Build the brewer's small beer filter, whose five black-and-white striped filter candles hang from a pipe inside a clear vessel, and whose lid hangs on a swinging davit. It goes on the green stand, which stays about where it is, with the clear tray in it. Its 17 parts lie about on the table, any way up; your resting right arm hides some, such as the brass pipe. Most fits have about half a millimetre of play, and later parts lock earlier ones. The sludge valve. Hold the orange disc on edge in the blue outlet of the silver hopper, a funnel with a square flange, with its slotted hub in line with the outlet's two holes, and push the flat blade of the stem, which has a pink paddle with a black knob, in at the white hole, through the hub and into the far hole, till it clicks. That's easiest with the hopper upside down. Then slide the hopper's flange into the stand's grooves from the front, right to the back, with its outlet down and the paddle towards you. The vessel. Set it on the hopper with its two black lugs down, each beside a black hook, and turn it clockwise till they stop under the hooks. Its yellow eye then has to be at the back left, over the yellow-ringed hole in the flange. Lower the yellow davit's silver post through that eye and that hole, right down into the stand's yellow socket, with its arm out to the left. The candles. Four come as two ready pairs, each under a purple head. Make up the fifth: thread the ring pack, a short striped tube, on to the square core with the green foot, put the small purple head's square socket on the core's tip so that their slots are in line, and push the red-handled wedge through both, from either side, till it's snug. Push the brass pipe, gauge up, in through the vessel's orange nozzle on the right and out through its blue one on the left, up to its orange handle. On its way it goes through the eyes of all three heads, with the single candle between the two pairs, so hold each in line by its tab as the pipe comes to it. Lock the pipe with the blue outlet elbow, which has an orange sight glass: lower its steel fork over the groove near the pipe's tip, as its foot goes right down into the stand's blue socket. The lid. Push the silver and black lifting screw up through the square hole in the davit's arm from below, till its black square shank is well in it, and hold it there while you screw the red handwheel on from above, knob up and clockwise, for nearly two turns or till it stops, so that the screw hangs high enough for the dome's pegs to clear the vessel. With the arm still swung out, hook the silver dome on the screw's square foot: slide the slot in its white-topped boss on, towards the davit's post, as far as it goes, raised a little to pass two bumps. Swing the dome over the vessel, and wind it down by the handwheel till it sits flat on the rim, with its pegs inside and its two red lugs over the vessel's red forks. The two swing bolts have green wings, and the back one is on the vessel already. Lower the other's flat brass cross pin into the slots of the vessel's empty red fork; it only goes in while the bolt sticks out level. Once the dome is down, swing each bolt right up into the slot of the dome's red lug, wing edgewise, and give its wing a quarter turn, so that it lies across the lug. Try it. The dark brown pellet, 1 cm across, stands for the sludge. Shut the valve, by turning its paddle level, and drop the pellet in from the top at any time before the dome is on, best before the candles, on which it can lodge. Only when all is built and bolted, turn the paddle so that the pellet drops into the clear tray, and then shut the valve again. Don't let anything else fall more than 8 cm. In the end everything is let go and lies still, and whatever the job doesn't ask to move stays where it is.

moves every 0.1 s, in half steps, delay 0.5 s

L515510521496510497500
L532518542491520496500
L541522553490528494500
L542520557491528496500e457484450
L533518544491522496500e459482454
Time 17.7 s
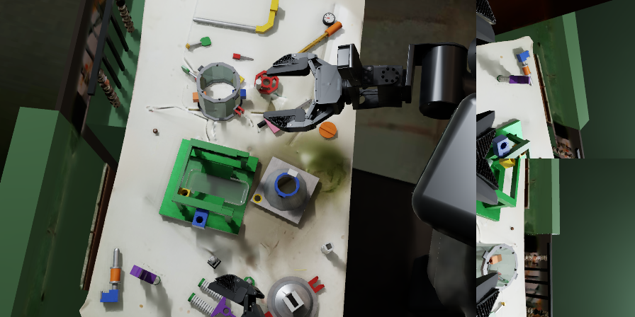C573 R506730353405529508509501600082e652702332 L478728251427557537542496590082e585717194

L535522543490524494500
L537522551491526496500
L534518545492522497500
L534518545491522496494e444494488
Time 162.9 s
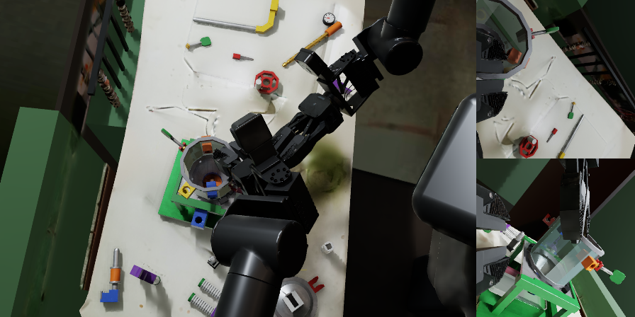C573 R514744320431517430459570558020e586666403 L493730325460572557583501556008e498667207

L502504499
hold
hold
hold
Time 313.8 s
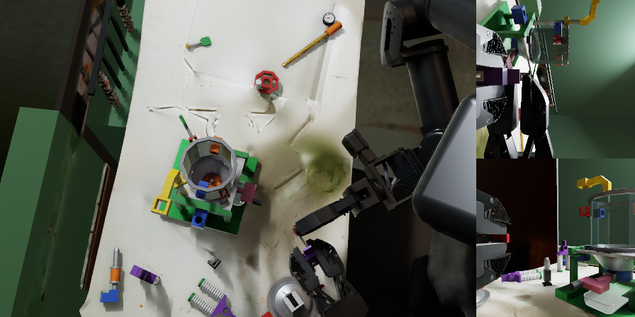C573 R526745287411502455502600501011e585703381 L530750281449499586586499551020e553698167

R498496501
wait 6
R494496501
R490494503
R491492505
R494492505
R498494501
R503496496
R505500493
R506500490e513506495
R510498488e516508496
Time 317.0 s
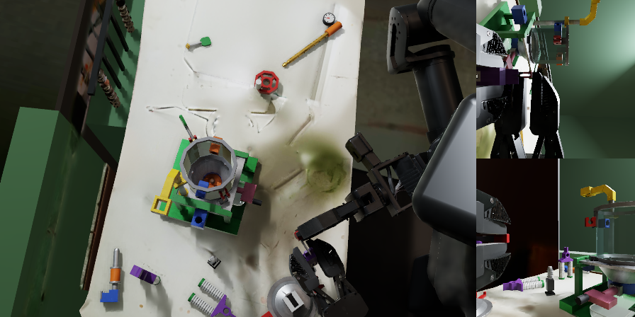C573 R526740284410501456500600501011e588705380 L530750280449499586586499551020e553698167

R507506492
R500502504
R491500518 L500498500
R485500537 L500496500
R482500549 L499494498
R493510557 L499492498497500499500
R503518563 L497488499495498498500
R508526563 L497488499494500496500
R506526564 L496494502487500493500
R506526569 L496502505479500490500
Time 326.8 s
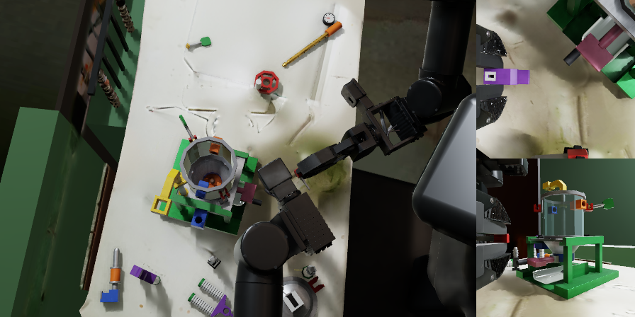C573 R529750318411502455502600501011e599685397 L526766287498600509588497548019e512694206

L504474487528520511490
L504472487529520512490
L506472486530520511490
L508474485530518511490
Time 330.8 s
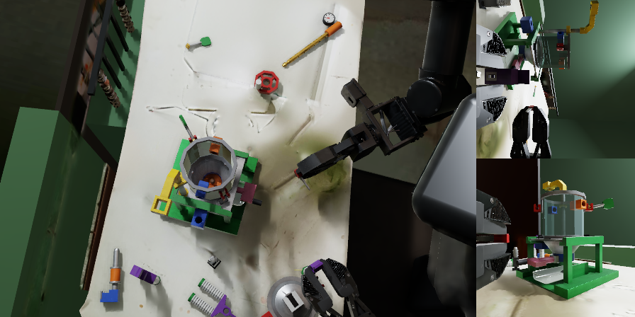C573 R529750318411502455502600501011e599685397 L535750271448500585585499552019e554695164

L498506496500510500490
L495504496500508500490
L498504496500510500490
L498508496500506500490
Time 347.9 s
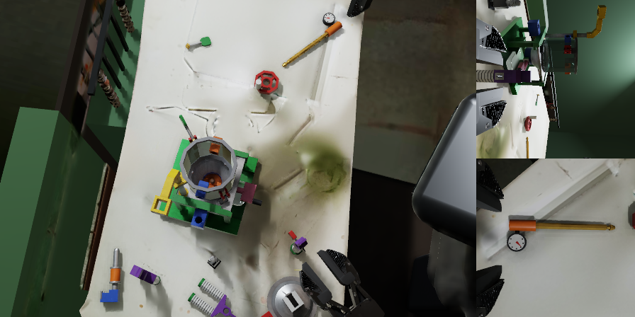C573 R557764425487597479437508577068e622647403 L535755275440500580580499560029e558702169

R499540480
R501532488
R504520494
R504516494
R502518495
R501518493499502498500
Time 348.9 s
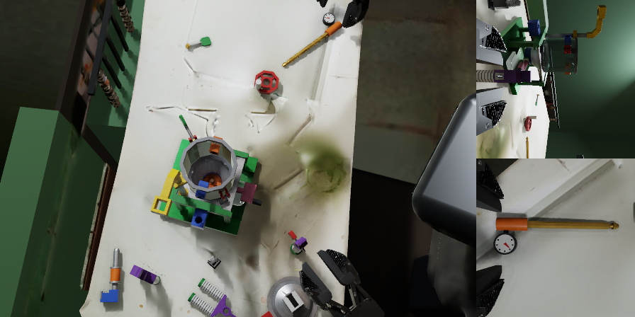C573 R556772422487597479438508578068e617650404 L535755275440500580580499560029e558702169

R503508496
R504504498
R504502498
hold
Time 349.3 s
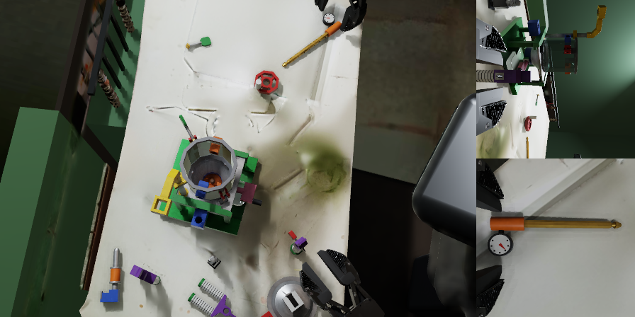C573 R555775421487597480438508578068e616651405 L535755275440500580580499560029e558702169

hold
R502502499500500500470
R502502499500500500470
R502500499500500500476
R505504493499500498487
R505504493499500498487
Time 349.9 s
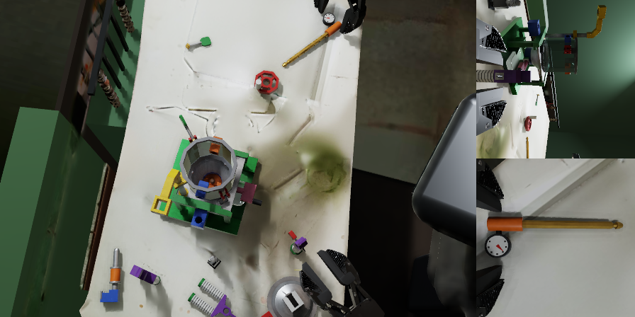C573 R555776421487597479438509578068e615652405 L535755275440500580580499560029e558702169

R505504493499500498487
R505504493
R505504493
R505504493
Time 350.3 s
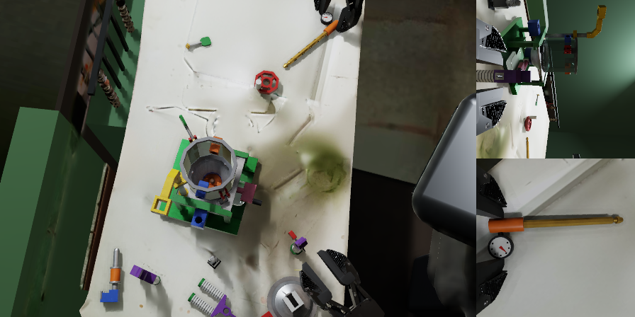C573 R555776422487597480439507579052e616651405 L535755275440500580580499560029e558701169

R505504493
R505504493
R505504493
R505504493
R505504493
R502468490501498502490 L495480496498504492500
R496434488502498504490 L490460494497510481500
R467432483510494520490 L481442489496512475500
R446450469518488531490 L479432490496514471500
R468474469509490518490 L486456494498508483500
R469478471509492518490 L485460497498508483500
R458472474516490528490 L484452499495514473500
R455470460518486531490 L469448505494514470500
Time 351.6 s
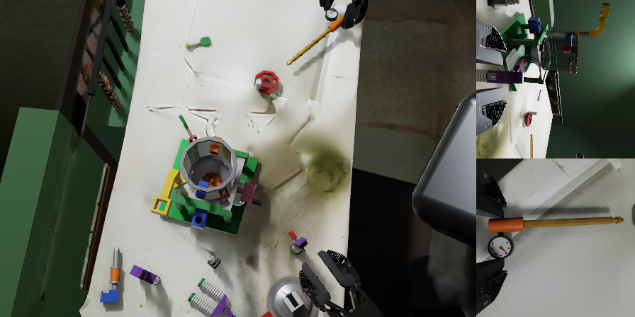C573 R555769421484597483438504578052e621648403 L535750274444507583582492556029e555695164

R456470457518486531490 L466458517494514470500
R458470456515488530490 L460468532497514472500
R459472458517488529490 L456478542497514472500
R462474461516488528490 L454492550495514473500
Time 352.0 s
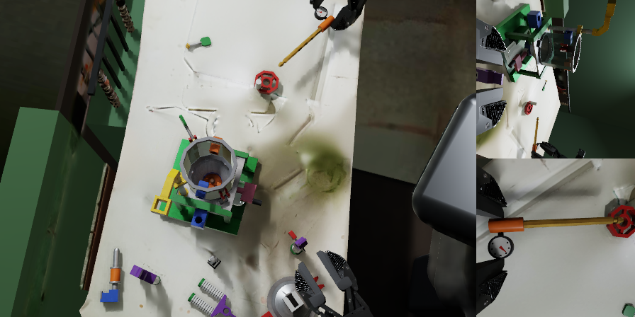C573 R549763417471595491435488575052e627644401 L533742273452516586584481550029e551682156

R464476460515488526490 L451498558497514477500
R477484473511494517490 L464496548500510487500
R480486474508494516490e507510496 L463500546500508487500
R472480476513492520490e505512497 L462514553498510479500
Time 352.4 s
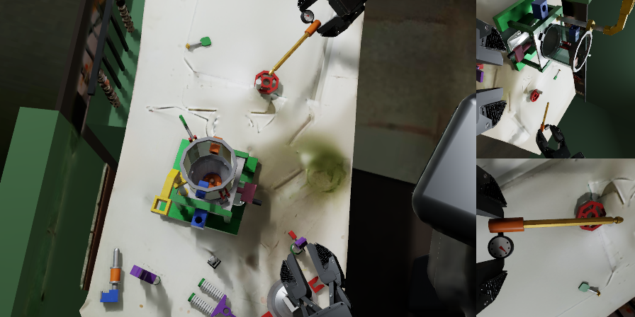C573 R539757411450587501434462565052e632642398 L527735276468530590583463542029e548666151

R471480474510492520490 L459508552498510483500
R467478470514490522490 L461506551499510485500
R460472465517488529490 L461510556499512480500e458550550
R459474458517488529490 L472502537499506489500e476534532
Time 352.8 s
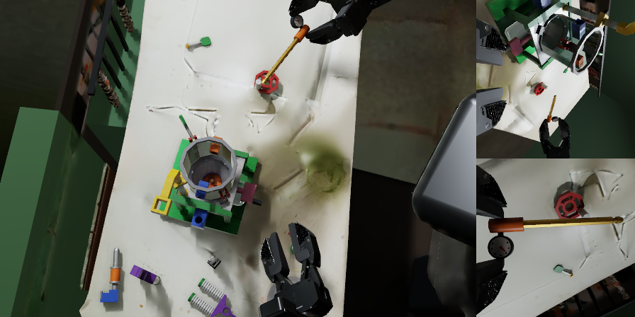C573 R531752405435576506439443555052e633641398 L519735286482538591579450536029e542669154

R462478461517488529490 L482494514
R460474462517488529490
R462476465518490527490
R460476466519490528490
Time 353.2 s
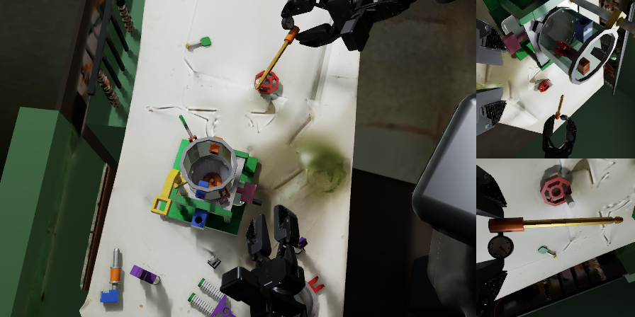C573 R524746400421561510448426543052e633644398 L513740297497542590572438531029e534677162

R461476464519488528490
R463478467519488528490
R461476468520488530490
R464480469518490527490
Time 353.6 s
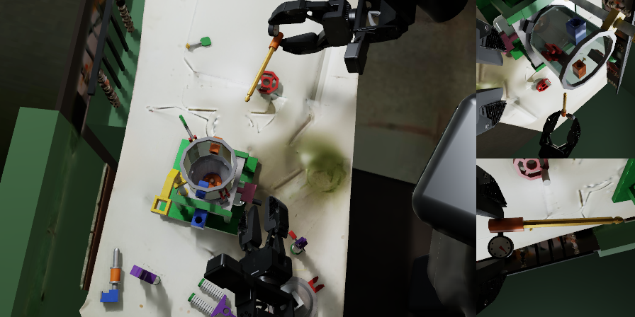C573 R516740394410542510462412529052e628647401 L510740300499543590571436531029e531680165

R470484472514492520490
R477488478512494514490
R487494488506496508490
R494498488
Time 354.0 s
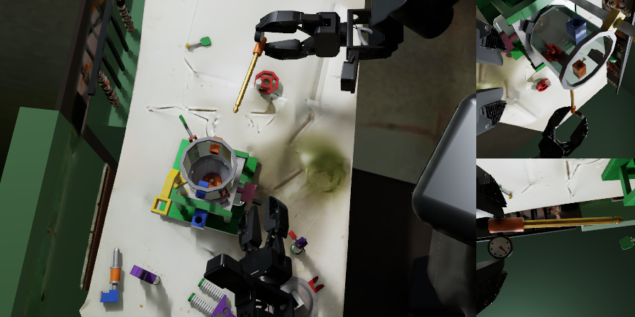C573 R507734387402520507482403514052e618653404 L510740300499543590571436531029e531680165

R494498483503500501490
R493498477
R494498480499498503490
R495498485
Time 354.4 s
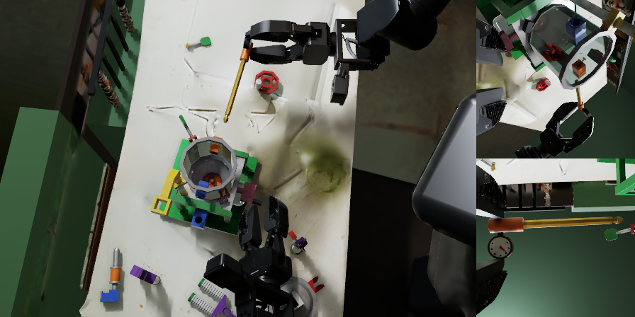C573 R500730381400502502498400502052e608659405 L510740300499543591571436531029e531681165

R495500487
R495498487
R495498485501500502490
R497498490
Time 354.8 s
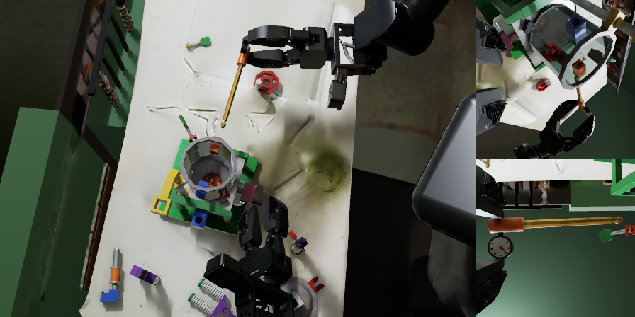C573 R499729378400501501499400500052e606661405 L510740300499542591571436531029e531681165

R497498495
R499496498
R499496498
hold
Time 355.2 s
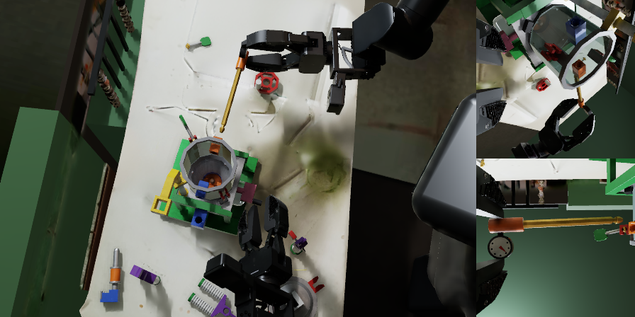C573 R498729376400501501499400500052e604662405 L510740300499542591571436531029e531681165

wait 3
R497498499496500500490
R497498499493500499490
R496498497493500499490
R496496497492502497490
R496496493
R495496491
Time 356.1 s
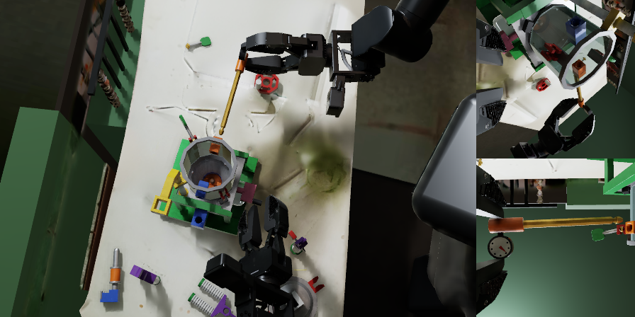C573 R498729374400500501500400500052e603662405 L510740300499542591571436531029e531681165

R495498494
R495498496
hold
hold
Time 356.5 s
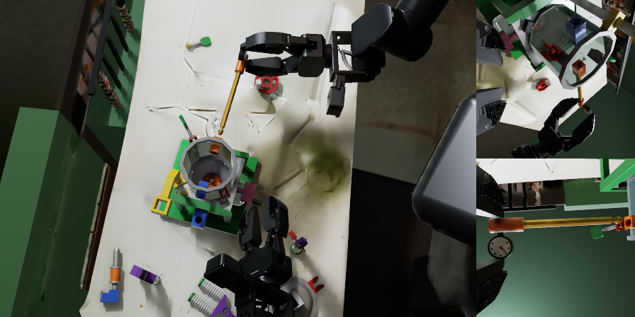C573 R498729374400502502498400505052e604662405 L510740300499542591571436531029e531681165

hold
hold
hold
hold
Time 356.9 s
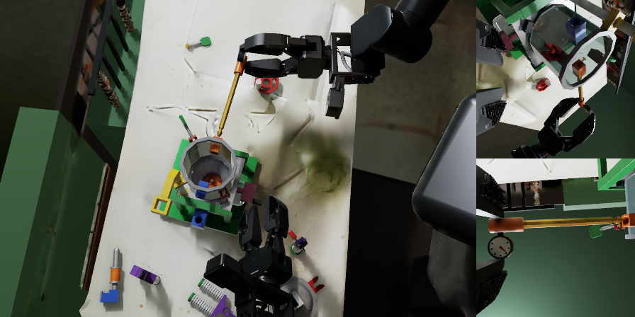C573 R497729373400502502498400506052e603662405 L510740300499542591571436531029e531681165

R499496498
R498496496
R499498494
R498500492
R500502491
R500502491
R500502491
R500502491
R499502489
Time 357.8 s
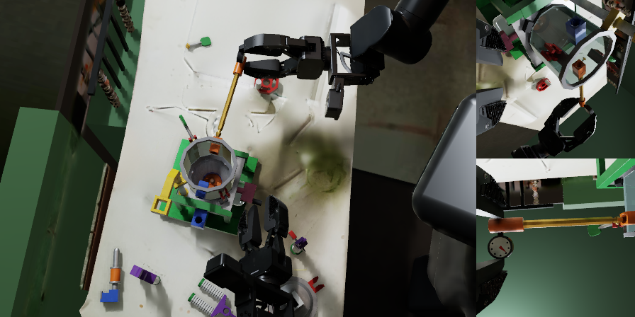C573 R497729372400502502498400506052e603662405 L510740300499542591571436531029e531681165

R498502487
R499502485
R499500485
R497500486
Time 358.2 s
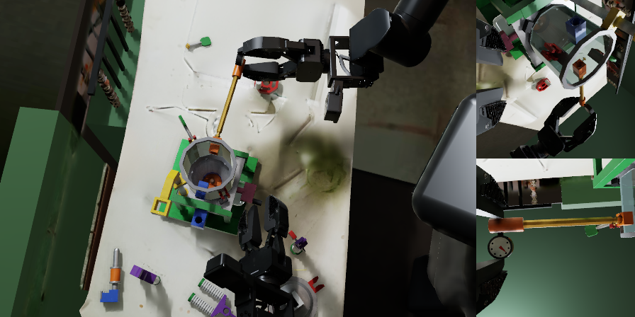C573 R496728371400502502498400506052e601663405 L510740300499542591571436531029e531681165

R497502486
R499500485
R500500487
R497500486
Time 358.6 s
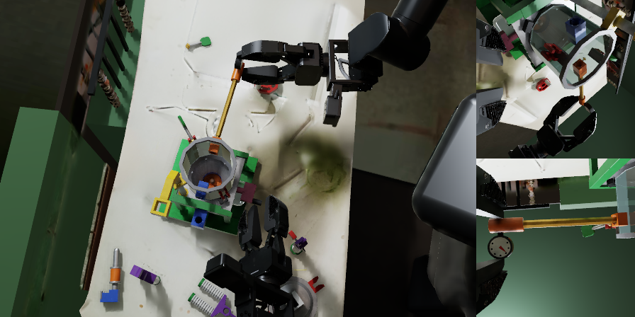C573 R496729369400502502498400506052e600664405 L510740300499542591571436531029e531681165

R496502484
R497500486
R500500487
R499500485
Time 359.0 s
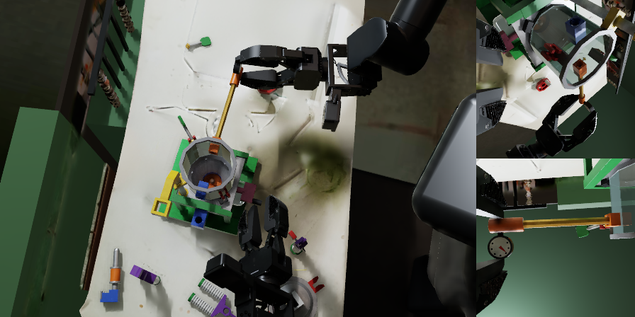C573 R495729366400502502498400506052e598665405 L510740300499542591571436531029e531681165

R497500486
R497500486
R498500483
R499500485
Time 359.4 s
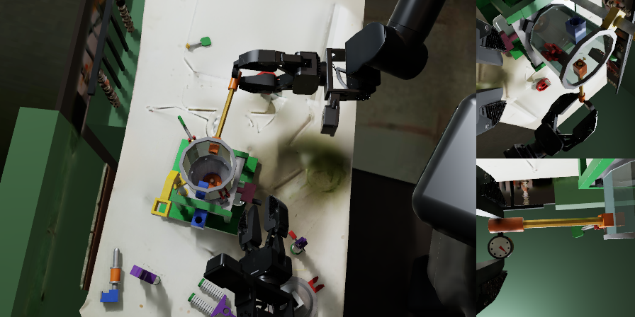C573 R495729364400502502498400506052e596666404 L510740300499542591571436531029e531681165

R497500486
R497500486
R497500486
R500500491
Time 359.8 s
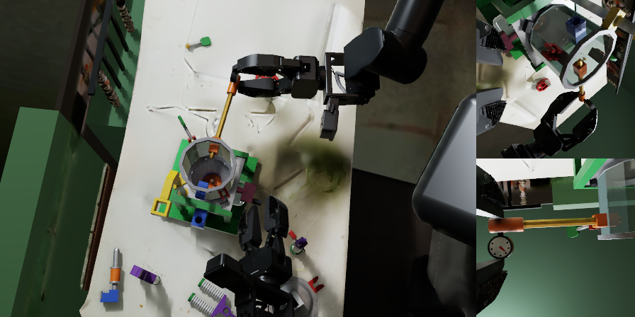C573 R494729361400502502498400506052e594668404 L510740300499542591571436531029e531681165

R503500496
hold
hold
L489498483494508505500
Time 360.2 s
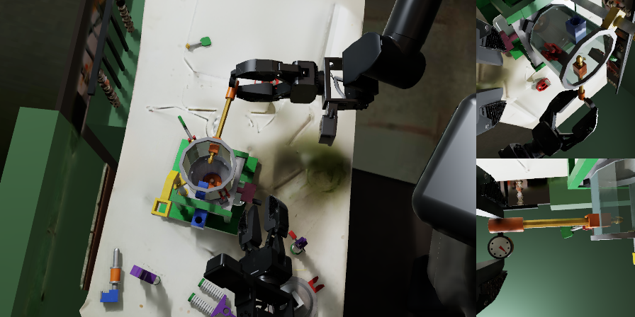C573 R493729359400502502498400506052e592669403 L510740300499542591571436531029e531681165

L480498465489516510500
L459496451485520519500
L456498444481524521500
L452496441481524521500
L452496441481524521500
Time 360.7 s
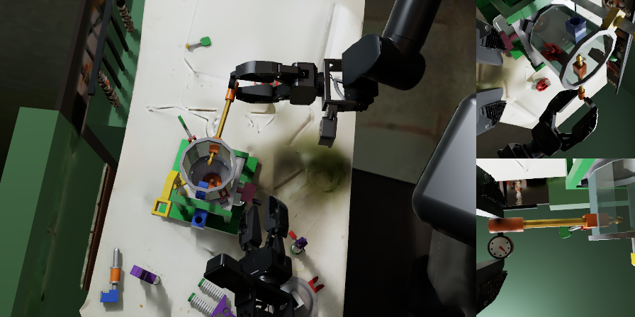C573 R493729358400502502498400506052e592669403 L510740299501543590571436530029e531680165

L452496441481524521500
L450494442482524522500
L449496448482524522500
L446496451481524521500
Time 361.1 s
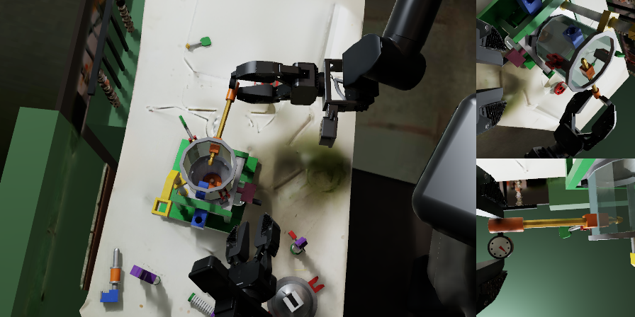C573 R493729358400502502498400506052e592669403 L505740290511553584582447523029e528674164

L442496462481524521500
L439498468481524521500
L435498475481526521500e467504532
L431498479481526521500e464504536
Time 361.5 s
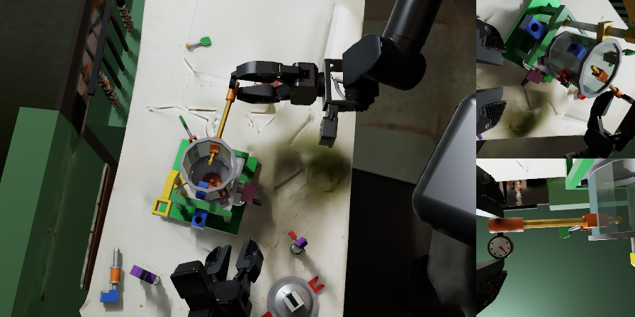C573 R493729358400502502498400506052e592669403 L497740278517566573592462512029e525669164

L425498489483524520500
L424500492482524518500
L451498496488514513500
L451498496488514513500
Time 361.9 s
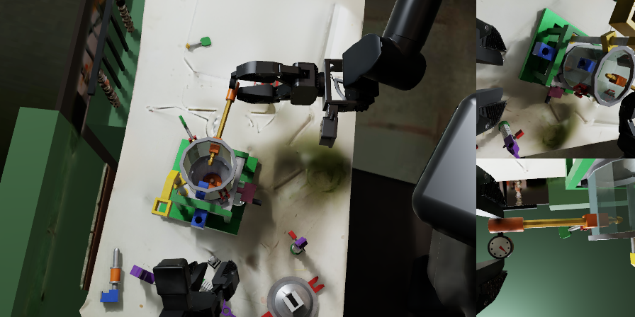C573 R493729358400502502498400506052e592669403 L488740270520576562597474501029e520667167

L437502491485522514500
L449498497490516512500
L457500495490512512500
L456502493488514513500
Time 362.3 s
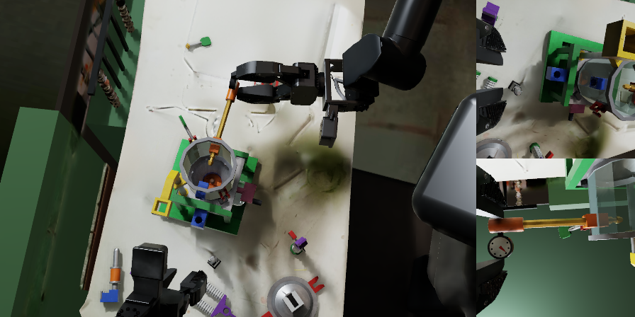C573 R493729358400502502498400506052e592669403 L474740267520586547598486485029e513667175

L458498497489514510500
L467498497492510506500
L471500497495508507500
L476500497495508507500
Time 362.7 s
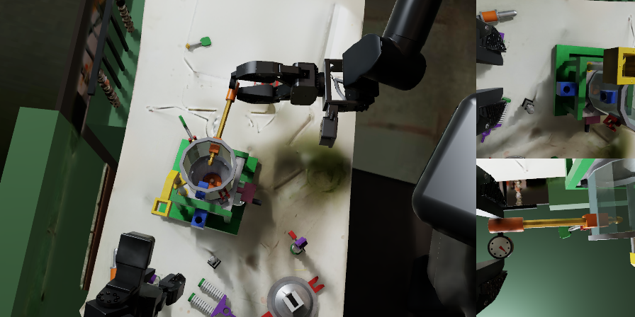C573 R493729358400502502498400506052e592669403 L463740266517591537596493473029e507665182

L480500497496506505500
L484500499497504504500
L485500497496504505500
L486500498496506505500
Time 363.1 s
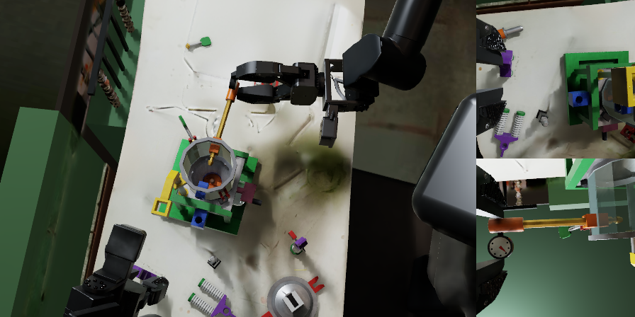C573 R493729358400502502498400506052e592669403 L455740265514594530594497465029e504664187

L486498498497506504500
L487500497
L492500497
hold
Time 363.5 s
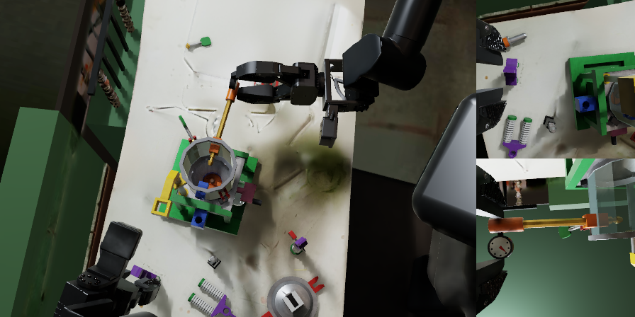C573 R493729358400502502498400506052e592669403 L452740264512596527592499462029e503663189

hold
hold
L502520504498500501496
L504536507
